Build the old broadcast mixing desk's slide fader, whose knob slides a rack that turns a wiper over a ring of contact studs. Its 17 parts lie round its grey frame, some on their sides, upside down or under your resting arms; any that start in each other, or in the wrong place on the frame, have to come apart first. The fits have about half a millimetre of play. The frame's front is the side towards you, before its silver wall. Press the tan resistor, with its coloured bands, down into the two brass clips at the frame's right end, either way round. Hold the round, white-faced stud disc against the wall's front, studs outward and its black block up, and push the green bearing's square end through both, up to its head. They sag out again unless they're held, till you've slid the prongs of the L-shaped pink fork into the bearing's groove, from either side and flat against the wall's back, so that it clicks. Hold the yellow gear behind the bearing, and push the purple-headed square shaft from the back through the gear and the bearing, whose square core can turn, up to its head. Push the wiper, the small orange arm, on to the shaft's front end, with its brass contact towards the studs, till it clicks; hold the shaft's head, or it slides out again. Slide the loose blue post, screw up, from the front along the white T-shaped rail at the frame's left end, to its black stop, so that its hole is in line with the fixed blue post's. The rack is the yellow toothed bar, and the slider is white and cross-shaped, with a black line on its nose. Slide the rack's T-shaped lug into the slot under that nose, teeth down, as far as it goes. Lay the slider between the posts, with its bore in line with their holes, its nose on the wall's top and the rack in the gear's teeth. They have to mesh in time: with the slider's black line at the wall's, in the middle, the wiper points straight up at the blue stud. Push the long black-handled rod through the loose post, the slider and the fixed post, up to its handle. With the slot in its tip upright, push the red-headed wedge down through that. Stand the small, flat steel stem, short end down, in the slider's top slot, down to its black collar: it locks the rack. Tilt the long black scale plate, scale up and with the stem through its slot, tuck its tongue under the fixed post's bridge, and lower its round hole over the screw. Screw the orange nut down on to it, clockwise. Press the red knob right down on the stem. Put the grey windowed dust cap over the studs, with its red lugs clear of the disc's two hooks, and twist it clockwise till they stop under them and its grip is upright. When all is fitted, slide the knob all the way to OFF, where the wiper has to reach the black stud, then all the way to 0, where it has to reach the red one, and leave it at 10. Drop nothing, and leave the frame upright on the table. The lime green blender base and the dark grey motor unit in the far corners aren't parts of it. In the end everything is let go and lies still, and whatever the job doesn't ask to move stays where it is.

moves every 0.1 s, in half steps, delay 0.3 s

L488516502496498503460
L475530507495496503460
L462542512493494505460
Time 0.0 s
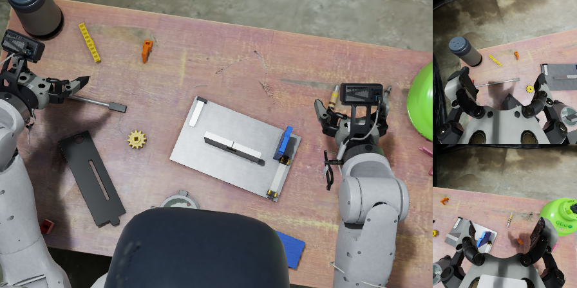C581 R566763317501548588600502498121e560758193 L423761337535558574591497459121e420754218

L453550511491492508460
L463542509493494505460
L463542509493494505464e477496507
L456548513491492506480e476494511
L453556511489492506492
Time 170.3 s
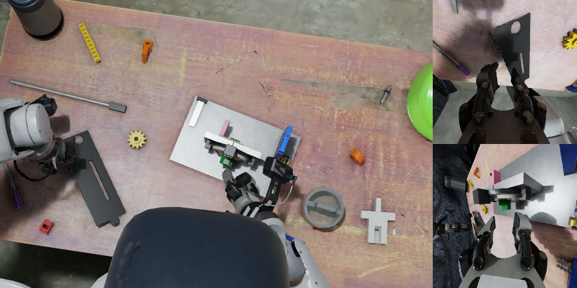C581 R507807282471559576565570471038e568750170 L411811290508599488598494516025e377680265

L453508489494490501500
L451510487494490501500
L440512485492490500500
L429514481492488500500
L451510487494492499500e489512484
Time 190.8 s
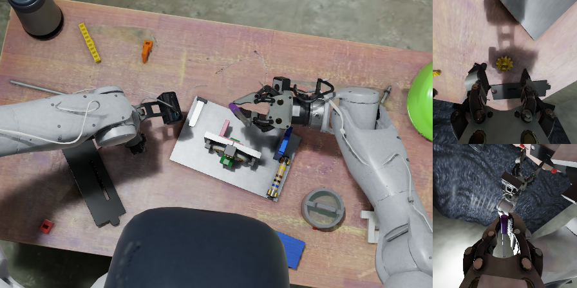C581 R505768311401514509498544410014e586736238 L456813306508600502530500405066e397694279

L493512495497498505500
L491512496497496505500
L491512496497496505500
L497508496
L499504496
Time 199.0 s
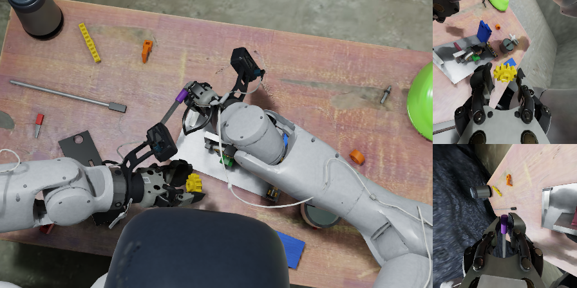C581 R483777324455567559551573455014e583730247 L494761273589544511537443427048e368694250

R505498505 L482508510492470479490
R505500503 L478508512492470479490
R505500503 L472510514493470483490
R505500503 L467512517495468485490
R505500503e504486509 L459514520495466485490
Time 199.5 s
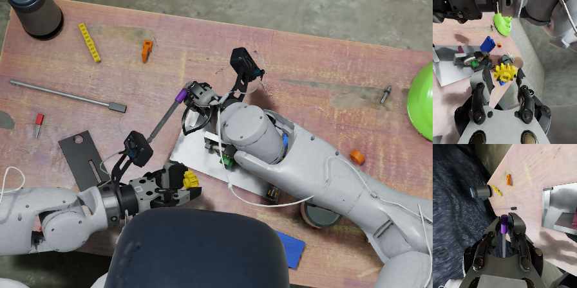C581 R482777324455567559551573455014e583728248 L491761277590526534542431441047e367699246

R504500501e506484509 L453518519495466487490
R505500503 L447520521496466489490
L443520523496466489490e498520478
L443520523498466490490e500522480
L449516522498468490490
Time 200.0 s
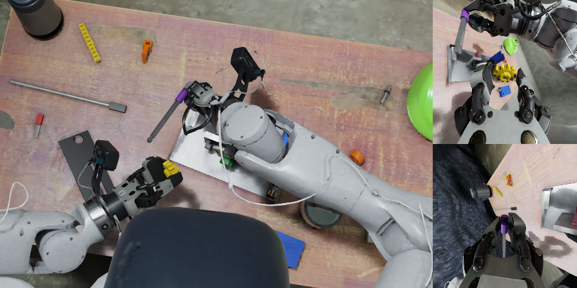C581 R483777324455567559551573455014e584726249 L480763283580516558548424456047e367702244

L468512512496480493490
L476508515499484494490
Re504488507 L478506521499484494490
Re504488507 L483506518499486494490
R504500501 L487504515501488496490
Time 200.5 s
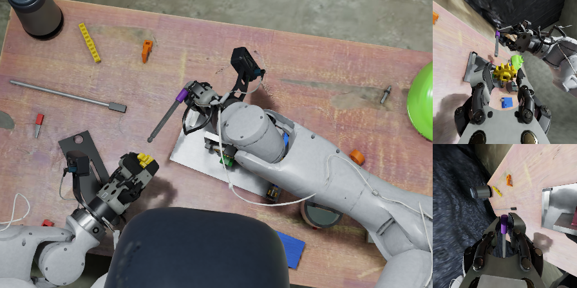C581 R483777324456567559551573455014e584726249 L467767290562512578551419472047e367707241

L494502509500494498490
L502500508
L506500511
L507498515
L507498515
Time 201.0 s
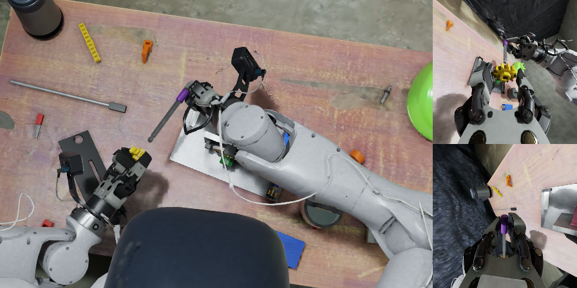C581 R483777324456567559551573455014e585725250 L464769293556512582552418477047e368709241

L507498515
L506498511
L502496508
Re499492506 L501496504
Re499492506 L501496504
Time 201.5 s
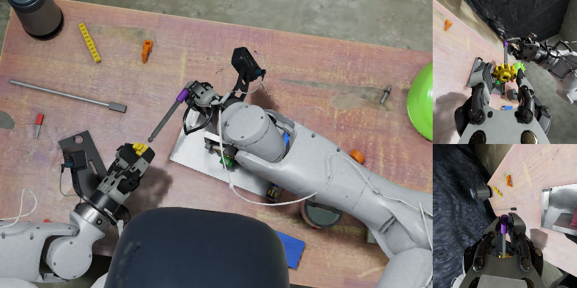C581 R483777324456567559551573455014e585724250 L465769295556511582551417477047e369710242

L501496504
L501496504
L500496502
hold
hold
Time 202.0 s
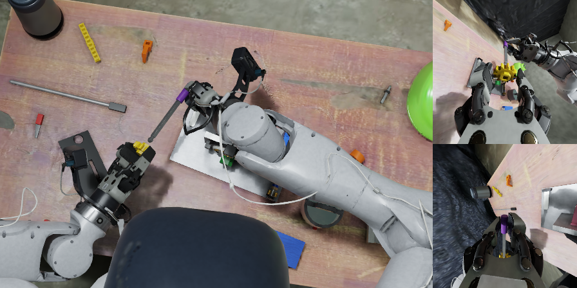C581 R483777324456567559551573455014e585724250 L466769296556511582551417476047e369710242

hold
L501498504
L501498506498500500490
L501498504
hold
L501500504
L503500505
L505500505
L505502505
L504502507
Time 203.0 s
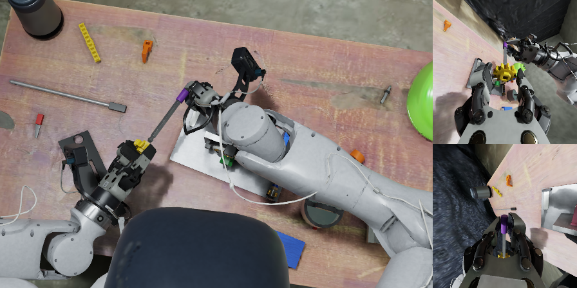C581 R483777324456567559551573455014e585724250 L466769297556512582551417477047e369710243

L504502507
L504502507
L504502507
L503500505
L503500505
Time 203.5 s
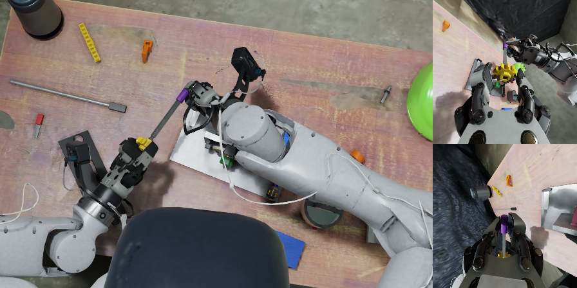C581 R483777324456567559551573455014e585724250 L467769298556512582551417477047e370710243

L503500504
hold
hold
hold
L503502505
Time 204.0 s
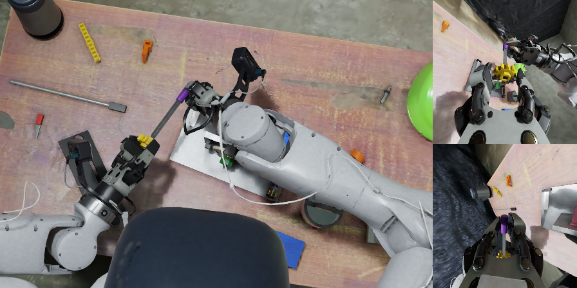C581 R483777324456567559551573455014e585724250 L467769299556512582552417477047e370711244

L506502509
L506502511
L506502511
L506502509
L506500509
L508500511
R496500499 L508500511
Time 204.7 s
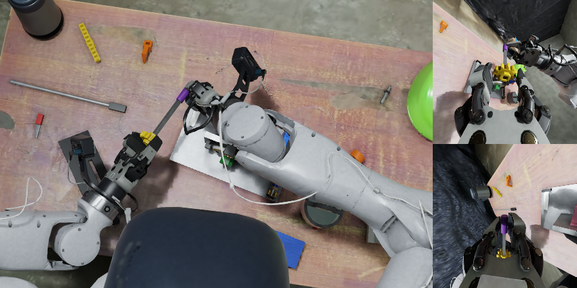C581 R483777324456567559551573455014e585724250 L469770301556512582551417477047e371712245

R493500497 L505500507
R493500495 L503498504
R493498495
R495498497
R495500497
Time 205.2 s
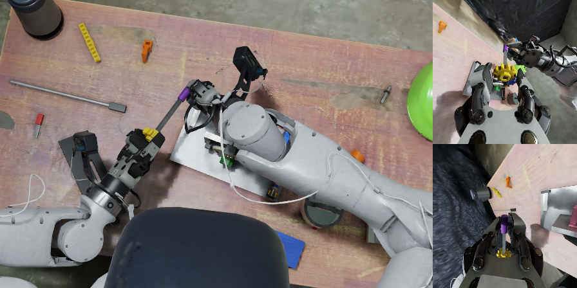C581 R484778325456567560551573455014e585723250 L470770303556512582552417477047e372713246

R495500497
R495500497
R495500497
R495500497
R498500498
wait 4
L505502507
L509504516
L512504520
L512504518
L510504518
L509502516
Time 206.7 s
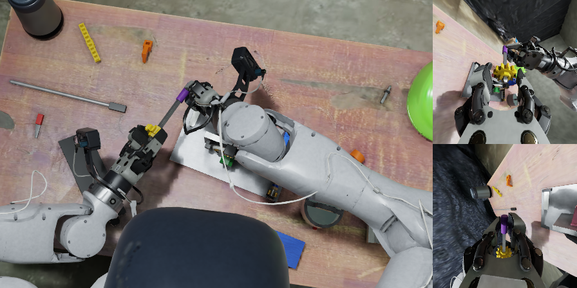C581 R483777324456567559551573455014e585723251 L472770305556512582551417477047e373714247

L504502509500498500514
L501500504500498500508
L498502500500500500506
L496504499
L496504501
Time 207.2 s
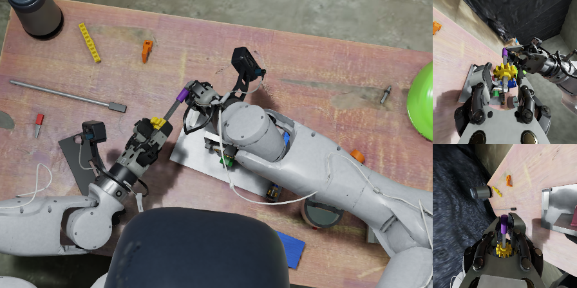C581 R483777324456567559551573455014e585724251 L474770308556512582551417477055e374715249

L496502501
L489500488
L481500477
L484504481
L486504482
L486500480
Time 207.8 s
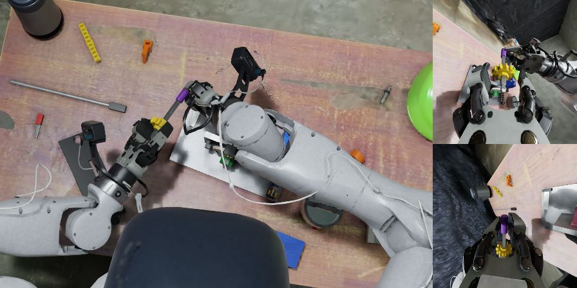C581 R483777324456567559551573455014e585724251 L473769307556511582551417477055e374714248

L484504479
L487504484
L489504488
L489504488
L489504486
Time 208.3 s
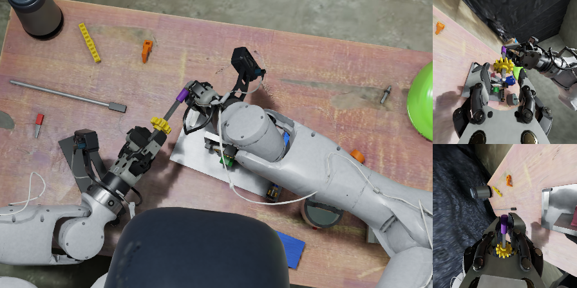C581 R483777324456567559551573455014e585724251 L470769303556511582551417477055e372712246

L489504484
L489504488
L493504493
L495504497
L495504497
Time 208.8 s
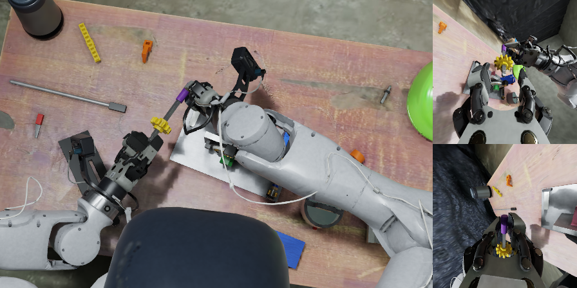C581 R483777324456567559551573455014e585724251 L469768301556511582551417477055e371712245

L495504497
L495504497
L497504496
L495504497
L498504498
L498504498
L498504498
L498504498
L498504498
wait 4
R513508506496498493490 L498510513497500507473
R527516511495496485490 L495520525495502515473
R541520521493492477490 L491526547494504524483
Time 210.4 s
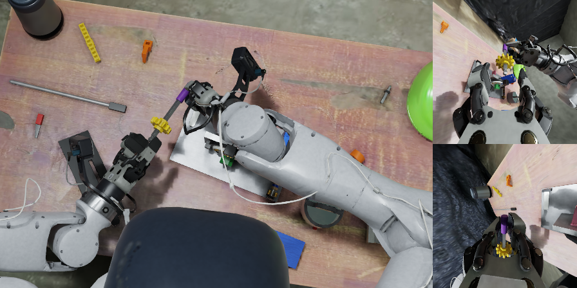C581 R483777324456567559551573455014e585723251 L468769300556512582551417477055e370711245

R547524523490490471490 L488532562493506528500
R533512520496494480490 L492516544497502517500
R530512519497494482490 L490516545497502517500
R540526517491490475490e486450533 L490534553491506526500
R537516521494494479490e486448531 L492520551496502521500
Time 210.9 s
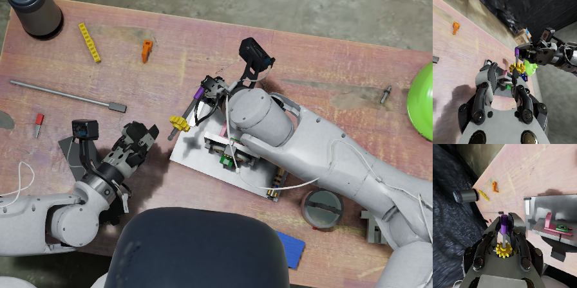C581 R494783328467578552566559454014e584717255 L466777309555527579565426480029e371709247

R540512525495492476490 L493518548496502519500
R545522522493490473490 L492534553491506526500
R537518521496494478490 L492518551496504521500
R534516520494492479490 L496518550496504519500e513508516
R543524520491490473490e457452531 L492532554493504526500e520512520
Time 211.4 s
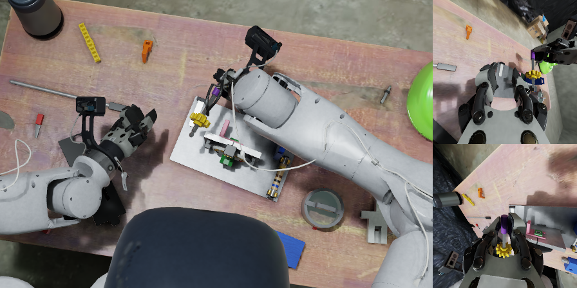C581 R504790331479587544579542455014e581708260 L464786318551544574577439483029e372708251

R537516521496494478490e460456526 L493522548496502519500
R539516523495492476490 L495520548496504519500
R545530522491490473490 L489532557493506528500
R537522521494492479490 L493520548496504521500
R524530518497494482490 L495520548496504521500
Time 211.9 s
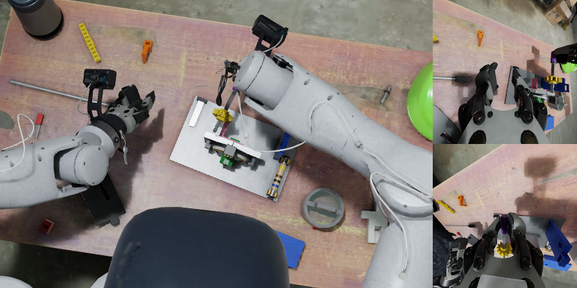C581 R516796335496593536589520458014e571701266 L462795331542559568588456483029e378709258

R525544515497494482490 L490534553491506526500
R518542507496496489490 L493522546494504520500
R509528502496496493490 L491520549496502521500
R507520503499496494490e470504502 L491530547494504524500
R504518501499498494490 L495522548496504521500e544510528
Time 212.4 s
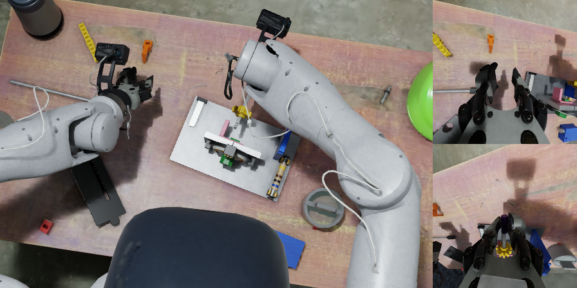C581 R525804339509594532592504462014e561701269 L460803342532571563595473482029e385710266

R505506503 L493518538496502519500
L496514531496502513500
L497512527496502511500
L496508523498502511500
L500504518500502508500
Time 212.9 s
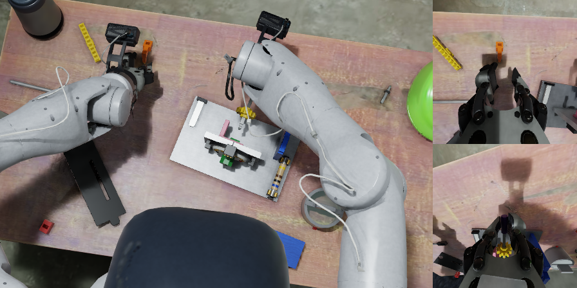C581 R527808340512594531593500463014e556703269 L457810351520579558597490480029e395711272

L498504513
L498502513499500504500
L498504513497500507500
Re490490502 L499502515
Re490490502 L498504513499502504500
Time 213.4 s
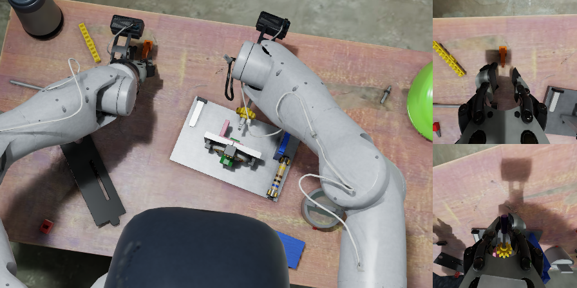C581 R527808339512594531593500464014e556702269 L456813356515582555598496479029e401711276

R504496507 L498502509
R501496506 L501498506
R501498504 L501496504
L500496502
L502496502
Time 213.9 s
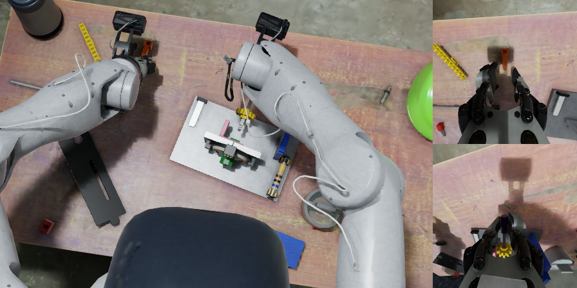C581 R527809339512594531593500464014e555702269 L456814358513583554598499478029e404712277

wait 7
L502514510
L503524518
L500522510
L499518506
L502520508
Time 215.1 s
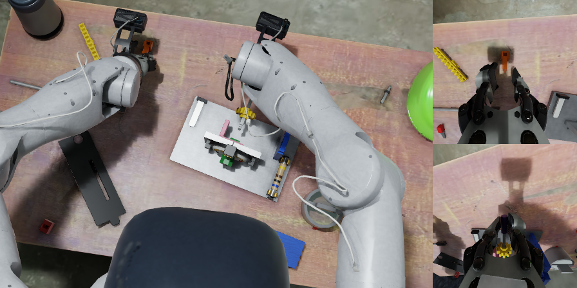C581 R527809339512594531593500464014e554701269 L457816360513583555597499478029e406712277

L504520507
L501516504
L499512504
L501514504
L501514504
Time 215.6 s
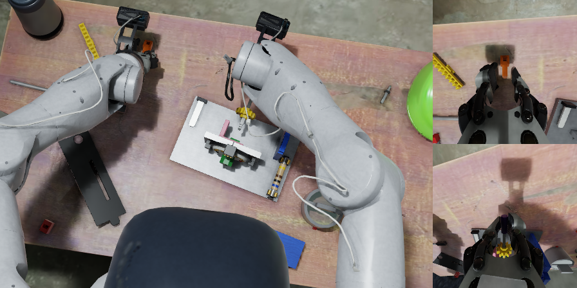C581 R527809339512594531593500464014e554701269 L457819362513583555597499478029e411715278

L502514502
L500510500
L500506498
L500502498500500500472
L502502498500500500472
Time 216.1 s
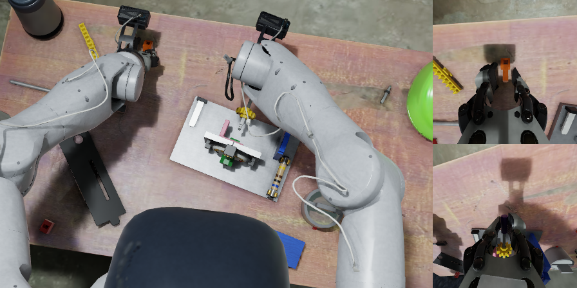C581 R527809339512594531593500464014e554701269 L457822364513583555597500478029e414717278

L500502498500500500485
L500502498500500500490
L500502498500500500490
L500502500500500500490
hold
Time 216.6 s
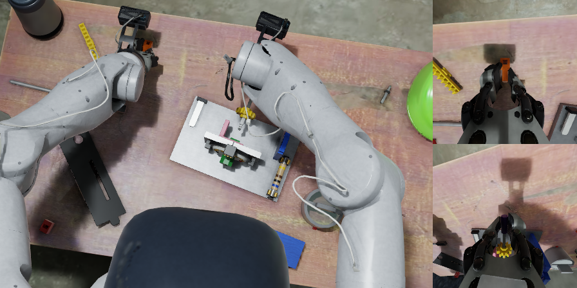C581 R527809339512594531593500464014e554702269 L457822364513583555597500478011e413717278

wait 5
R496510493 L499480496
R493520485 L501460496498502500490
R491522475 L508454490498516502490
R491518475 L514462479499530504490
R497508486 L516474468495536505490
R498504492 L515476471495536505490
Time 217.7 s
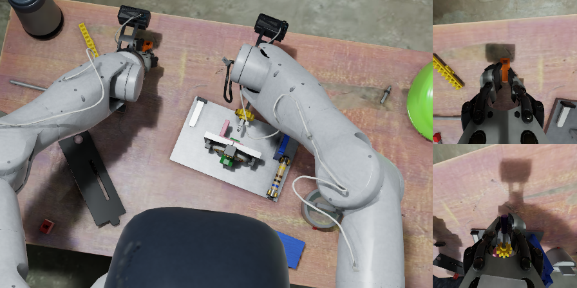C581 R526811338512594532593500464014e555702269 L458816362515583553596500473011e410713278

R502502498 L515476471497536505490
L514478469496536503490e477480498
L516480468497534505490e481484498
Re493490504 L517478472497534505490
Re493490504 L520476469497536505490
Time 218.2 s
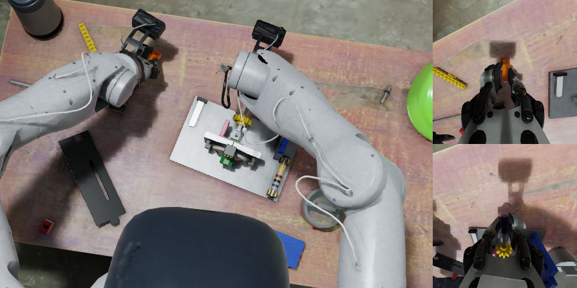C581 R525812336512594531593500464014e555702269 L464812352528587541581502441011e404705279

R505498503 L513478473497534507490
L515480471497536507490
L517478470500536508490
L517478470500534508490
L517478470498534509490
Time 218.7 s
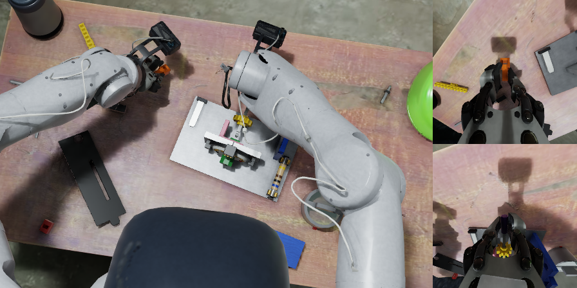C581 R525812336512594531593500464014e555701269 L469807342535590527557502418011e401701280

L517480470500536508490e500488502
L519478470500536508490e500490502
Re490490502 L520478469500534508490
Re488488502 L521478471502534508490
L520478469502536510490
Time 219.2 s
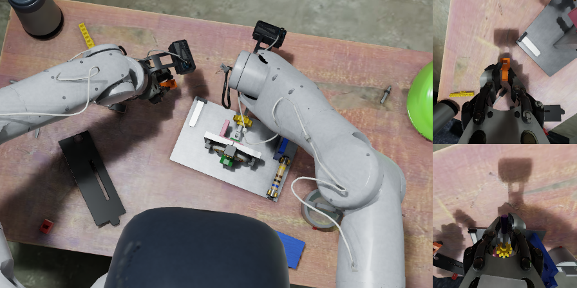C581 R525812336512594531593500464014e554701270 L473804332534593513526504404011e402696281

L517480470502536512490
L519478472502536510490
L519480470504536509490
L511488486503520505490e504498501
L509488486501516506490e502500502
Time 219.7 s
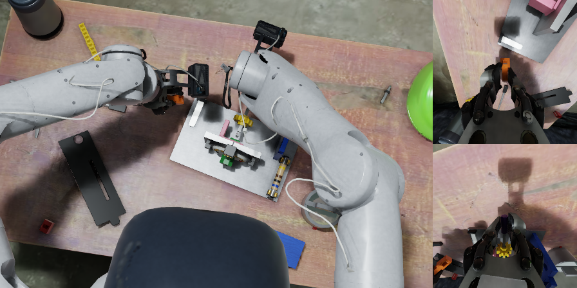C581 R526812336512594531593500464014e553700270 L478799323529596503493505400011e405692283

L509488482503520505490
L515486481503522505490
L510490490503512504490
L507492495503510504490
L505494493503512504490
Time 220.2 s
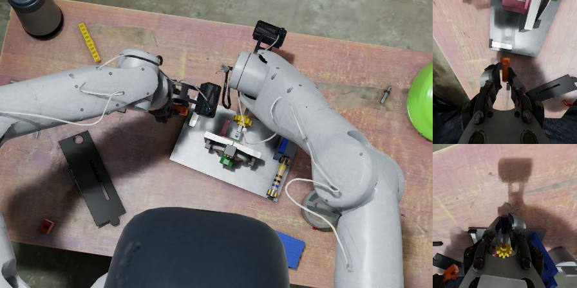C581 R526812336512594531593500464014e553700270 L480797318524597500475507404011e407690284

Re490492502 L506492491503512504490
Re490490502 L506492491501510504490
L507492493501512504490
L507492493503512504490
L503494495502506502490
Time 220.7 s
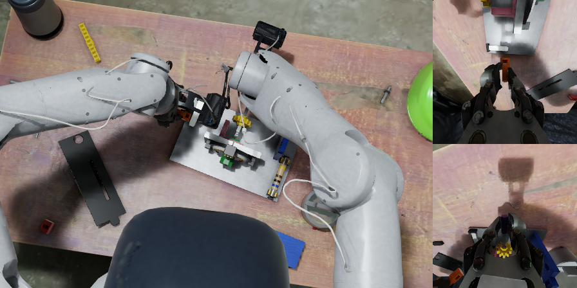C581 R525812336512594531593500464014e552699270 L482795314520598499464507407011e408689285

L502496500
L498496502
L498496502
hold
hold
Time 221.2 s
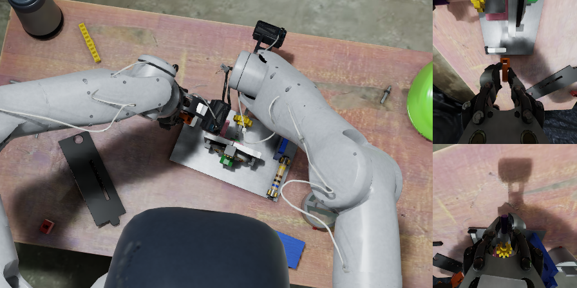C581 R525812336512594531593500464014e552699270 L482794313518598499459507409011e410687285

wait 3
L507494486501516504490
L515488473504530509490
L522486467506536509490
L520490467506536509490
L519492470508534511490
L520494467510536510490
L518498468510536508490
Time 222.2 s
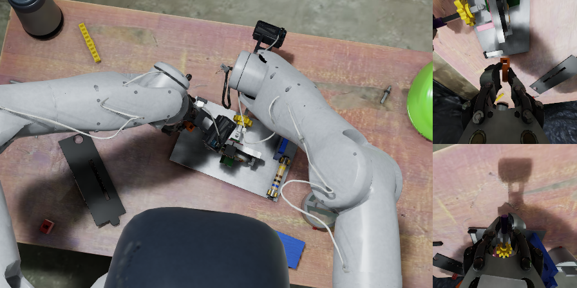C581 R525812336512594531593500464014e552699270 L485792307511599499438506422011e414685286

L518502466510534508490
L518506466510534508490
L518510466510536508490
L518514468512536508490e546484505
L518516468512534508490e552482504
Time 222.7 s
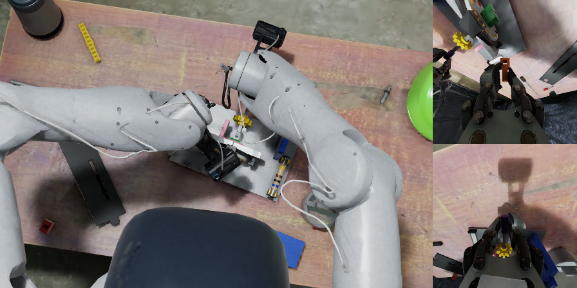C581 R525812336512594531593500464014e552699270 L488792300504600506418507443011e420683288

L516514468514534507490
L516516468515534505490
Re492494502 L518516466515536505490
Re490492502 L517518464515534505490
L517520464515534505490e550498496
